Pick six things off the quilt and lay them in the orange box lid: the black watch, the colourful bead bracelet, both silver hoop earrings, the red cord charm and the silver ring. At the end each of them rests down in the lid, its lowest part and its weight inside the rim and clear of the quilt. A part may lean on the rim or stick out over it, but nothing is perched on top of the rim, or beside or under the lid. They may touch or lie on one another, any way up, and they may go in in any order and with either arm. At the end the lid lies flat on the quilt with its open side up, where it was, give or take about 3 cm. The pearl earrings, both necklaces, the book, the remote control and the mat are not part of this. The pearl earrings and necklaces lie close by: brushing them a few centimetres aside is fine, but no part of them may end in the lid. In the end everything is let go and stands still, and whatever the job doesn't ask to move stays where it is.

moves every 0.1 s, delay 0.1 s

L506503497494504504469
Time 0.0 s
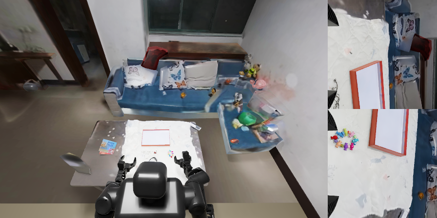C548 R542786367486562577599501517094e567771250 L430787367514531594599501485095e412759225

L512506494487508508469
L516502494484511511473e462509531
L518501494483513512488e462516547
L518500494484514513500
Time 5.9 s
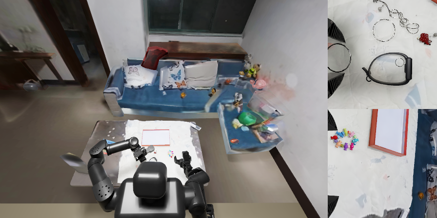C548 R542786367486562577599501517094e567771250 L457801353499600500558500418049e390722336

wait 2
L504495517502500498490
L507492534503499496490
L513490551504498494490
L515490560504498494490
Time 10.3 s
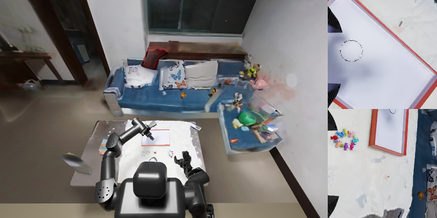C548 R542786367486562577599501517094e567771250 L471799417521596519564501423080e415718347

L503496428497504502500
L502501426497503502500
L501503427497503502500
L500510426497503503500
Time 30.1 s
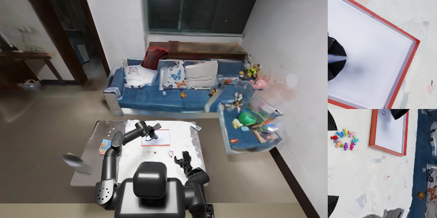C548 R542786367486562577599501517094e567771250 L487805421537591518543500410005e420714349

L495477490499497501540
L488478481496489503540
L484487470494481506531
L479495460491478507520
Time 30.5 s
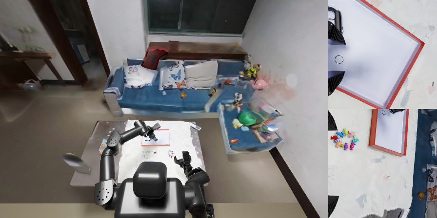C548 R542786367486562577599501517094e567771250 L483799414530594518554499416049e416712348

L479498455490477506510
L477501455490476506500
L474504452490475507500e473523488
L470508448489473509500e467521485
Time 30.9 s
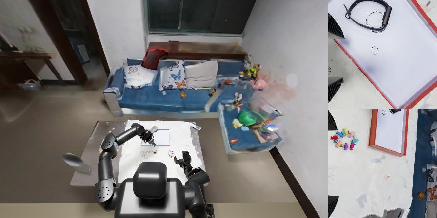C548 R542786367486562577599501517094e567771250 L475798397516598514578496438063e408718345

L467512444487472510500e463517482
L471515450489477509500
L479515462492483506500
L492507479496492502500
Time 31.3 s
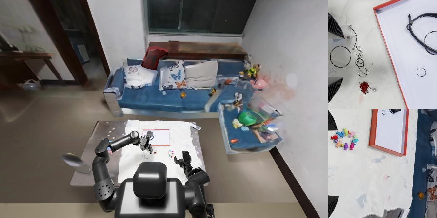C548 R542786367486562577599501517094e567771250 L465802378501600503595500470063e397724339

L497503493e496496499
Le500494502
L499499501
hold
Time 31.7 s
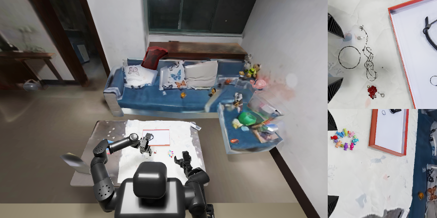C548 R542786367486562577599501517094e567771250 L463804375500600500597500474063e394724338

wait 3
L500510500
L500518500
L499521498
L500516498
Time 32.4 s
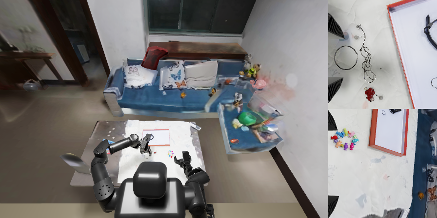C548 R542786367486562577599501517094e567771250 L463808375501600501597500474063e395725338

L501513498e504498503
L501512498e504496503
L499509501
L499508501
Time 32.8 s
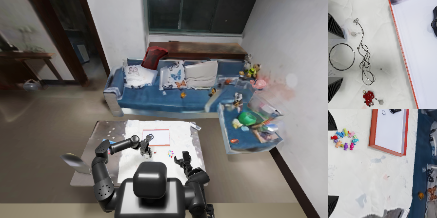C548 R542786367486562577599501517094e567771250 L463813374501600500597499474063e396726338

L500508500
L500509499
L501508499
L501505499
